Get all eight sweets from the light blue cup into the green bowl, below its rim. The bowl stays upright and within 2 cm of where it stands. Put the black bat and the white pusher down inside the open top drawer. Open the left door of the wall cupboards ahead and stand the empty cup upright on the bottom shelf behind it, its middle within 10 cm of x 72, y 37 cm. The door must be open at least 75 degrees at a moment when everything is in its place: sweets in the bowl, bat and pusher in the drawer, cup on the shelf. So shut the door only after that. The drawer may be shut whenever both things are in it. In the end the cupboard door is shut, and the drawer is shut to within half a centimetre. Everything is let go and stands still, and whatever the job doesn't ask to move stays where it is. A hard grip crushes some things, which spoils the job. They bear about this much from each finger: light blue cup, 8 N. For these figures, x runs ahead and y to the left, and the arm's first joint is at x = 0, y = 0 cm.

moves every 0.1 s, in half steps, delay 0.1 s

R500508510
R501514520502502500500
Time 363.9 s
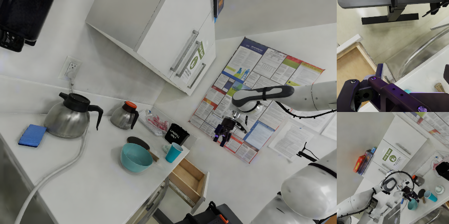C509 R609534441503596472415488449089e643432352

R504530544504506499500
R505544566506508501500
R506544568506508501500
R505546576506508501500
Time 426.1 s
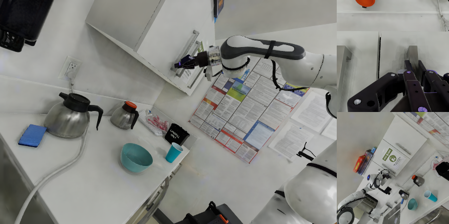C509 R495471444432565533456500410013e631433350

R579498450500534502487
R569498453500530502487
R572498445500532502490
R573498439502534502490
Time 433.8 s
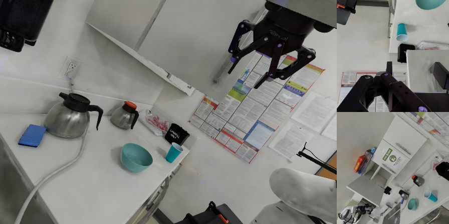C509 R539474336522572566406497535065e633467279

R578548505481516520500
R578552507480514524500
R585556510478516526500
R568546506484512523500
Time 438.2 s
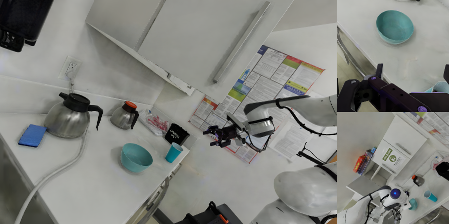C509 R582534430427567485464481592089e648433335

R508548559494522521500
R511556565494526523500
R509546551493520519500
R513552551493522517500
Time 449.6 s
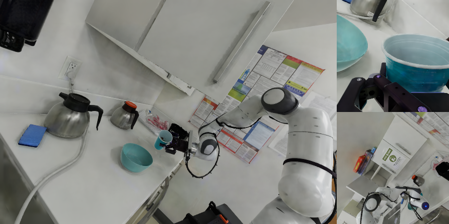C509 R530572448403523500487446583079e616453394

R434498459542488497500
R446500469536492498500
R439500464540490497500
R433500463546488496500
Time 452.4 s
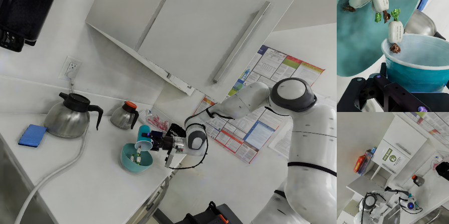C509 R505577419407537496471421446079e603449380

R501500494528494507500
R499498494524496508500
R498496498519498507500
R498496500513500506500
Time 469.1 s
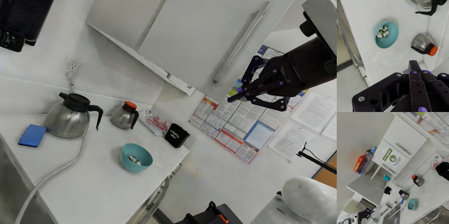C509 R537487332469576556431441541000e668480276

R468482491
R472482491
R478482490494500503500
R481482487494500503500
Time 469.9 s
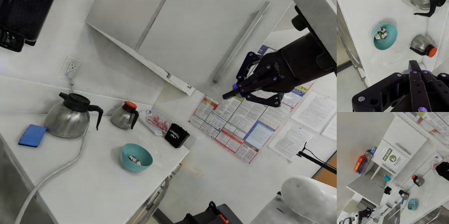C509 R534487332468576556431441542000e666478276

R493488493
R496492499
R500496500
hold
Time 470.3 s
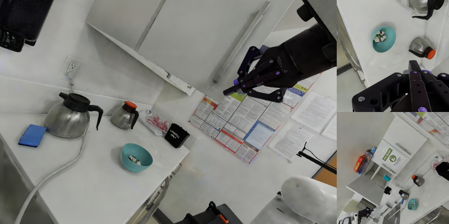C509 R532485331467577555431441542000e665477277

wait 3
R499502529
R494502558
R491504579
R498506596
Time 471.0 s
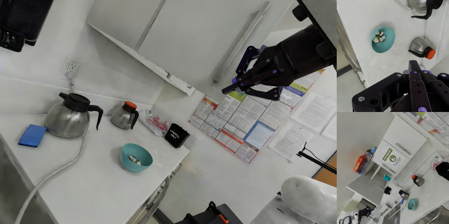C509 R531485334466577554433440543000e665476277

R505506601
R513506589504496497500
R519504574504494497500
R523504561504494497500
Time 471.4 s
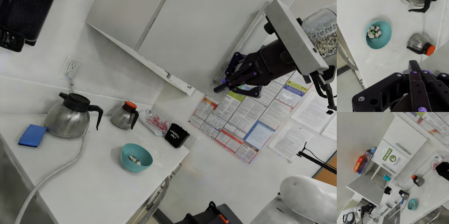C509 R531485348466577554433440544000e662473278

R526504556506494499500
R530506568506492501500
R532506580507490505500
R535508593505486507500
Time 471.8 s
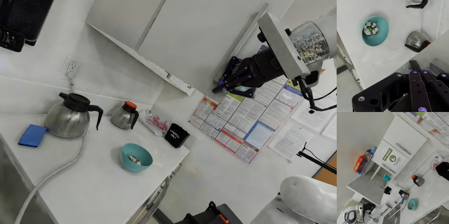C509 R533484356464577553434439544000e663472279

R532508602506486511500
R529508594506486511500
R522512592504484510500
R515514589502482510500
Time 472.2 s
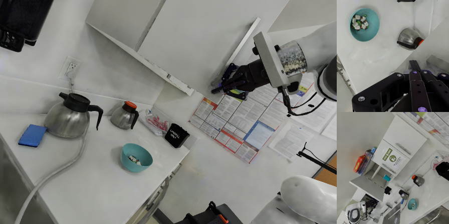C509 R537483371457573553437434540000e665471281

R510516592500482510500
R506518570499484508500
R498520571497484509500
R492518572497482509500
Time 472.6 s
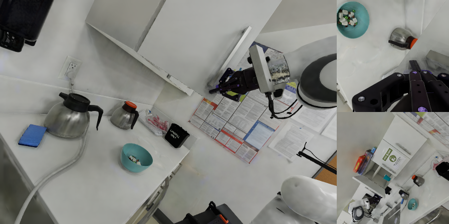C509 R538483384450569551440429537000e666466284

R488518581498482511500
R489518565499484506500
R481520566497482507500
R474520570497482509500
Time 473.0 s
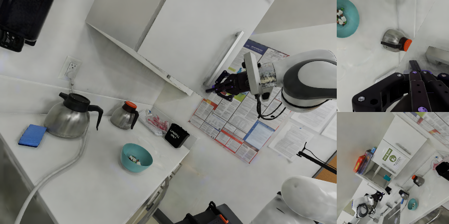C509 R538482396443566548443426535000e664458291

R469518577496480511500
R472520562497482507500
R464520561495482507500
R452516563495480507500
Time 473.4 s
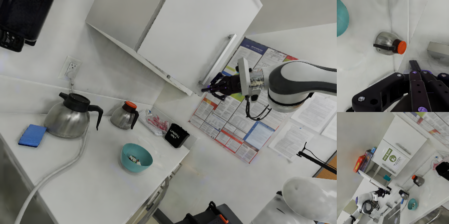C509 R536483408436563544446423533000e663448302

R445510568495478509500
R451510555497482507500
R443512559495482507500
R435510560495480509500
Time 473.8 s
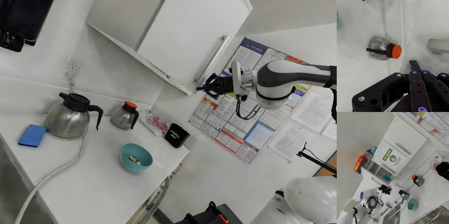C509 R532483419430561538449421533000e660440316

R428508565496478511500
R436508552497482509500
R430510553497482507500
R421508550497482507500
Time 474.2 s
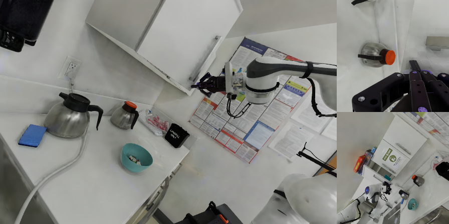C509 R526483429424558531452419533000e656435331

R414506556495480509500
R426508541497482507500
R420508540495478507500
R413508539491476508500
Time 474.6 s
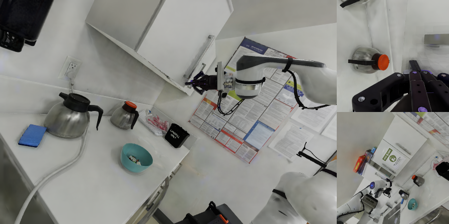C509 R518484438420554526455417534000e649432342

R408504540490474510500
R422504530493478507500
R423506526493478507500
R426506517493478507500
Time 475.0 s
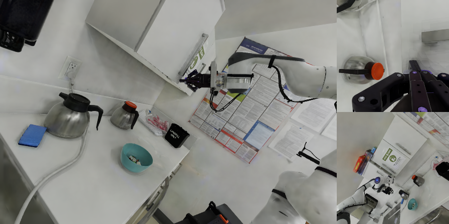C509 R509484446416551517457417535000e640432351

R427506513493478507500
R442506504497482505500
R445506499498486502500
R450506492500488502500
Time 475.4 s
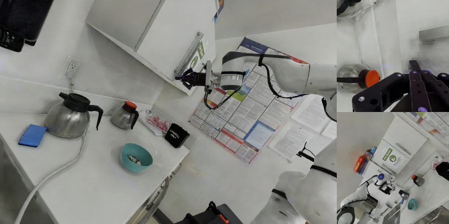C509 R503483451413548511458417537000e632433356

R455506488500488500500
R461508486502490500500
R463508486502490500500
R463508484502490500500
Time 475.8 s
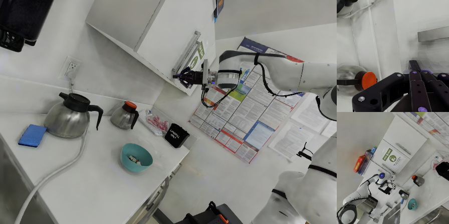C509 R499483453413548510459417536000e629434358

R463510484502490500500
R462510482502490500500
R464510482500490498500
R470510479500490498500
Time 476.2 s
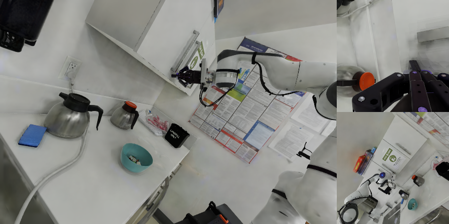C509 R497483454412547510459416536000e627434359

R474510478500490498500
R500500500500500500500
R500500500
hold
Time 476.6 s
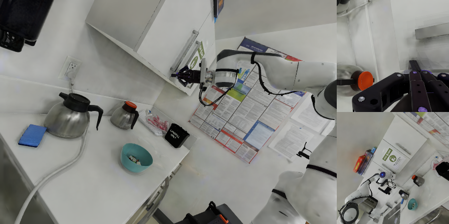C509 R497482456412547511459416536000e626434360

R497504492
R491506483
R488508480
R488508480
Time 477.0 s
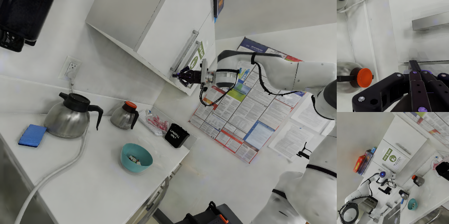C509 R498482458412547512460416536000e626434360

R489508482
R494508487
R499506492
R499504494
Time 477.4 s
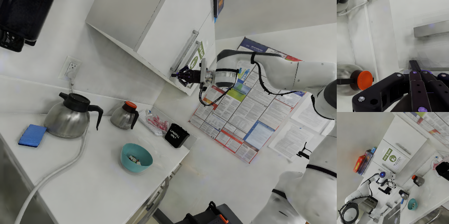C509 R496482456412547511459416536000e626434360

R499504494
R499504496
R499502496
hold
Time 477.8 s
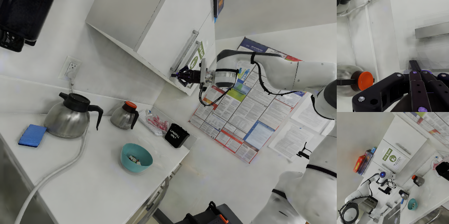C509 R496483455412547510459416536000e626434360

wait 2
R513500494
R525500490
R553500479
R578494468
R588490466
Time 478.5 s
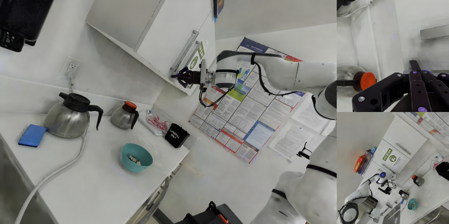C509 R498484454413548509459417537000e627434359

R593484465504500501540
R590484468504500501540
R580486472504500499540
R571488477504500499540
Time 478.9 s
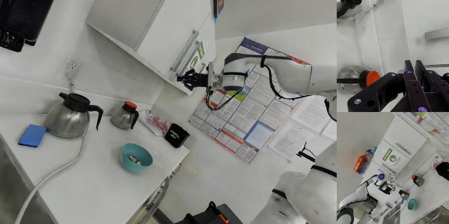C509 R507483450412547509459417538018e635433354

R560490481504500499540
R553492487504500499540
R541494491504500499540
R539494493504500499537
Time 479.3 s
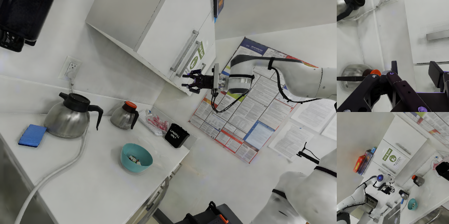C509 R513481447412547510460416537057e641432351

R538494495504500497527
R538492495504500497517
R540490495502502500507
R536490496
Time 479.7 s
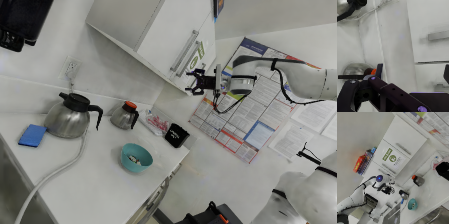C509 R515481446412547510459416536089e644432350

R532492496
R526494498
R522496500
R521496502
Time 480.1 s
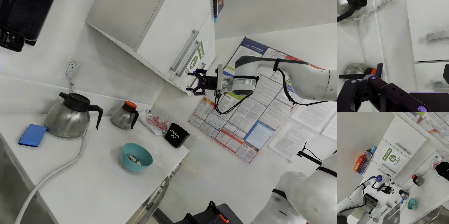C509 R517481445412547510460416536089e645432349

R519496503
R516496501
R512496500
R506498497
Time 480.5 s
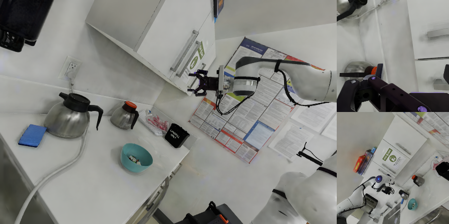C509 R519480446412547511460416536089e646432348

hold
hold
hold
hold
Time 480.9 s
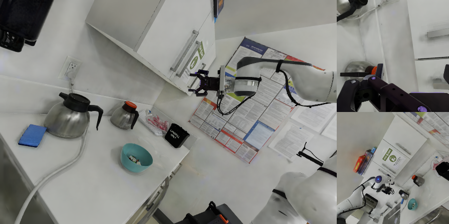C509 R520480445412547511460416536089e647432347

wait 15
R498496502
R498496502
hold
hold
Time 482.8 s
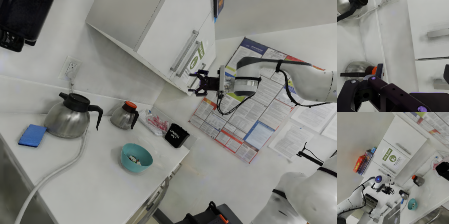C509 R519480445412547511460416536089e647432347

hold
hold
hold
hold
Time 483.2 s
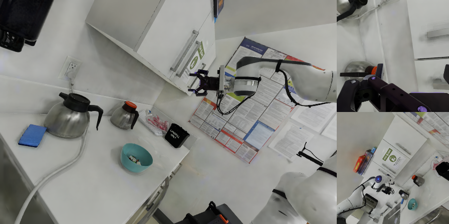C509 R519480445412547511460416536089e647432347

hold
hold
hold
hold
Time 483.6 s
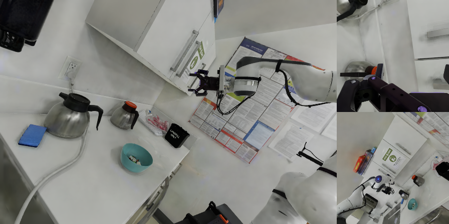C509 R519480445412547511460416536089e647432347

done
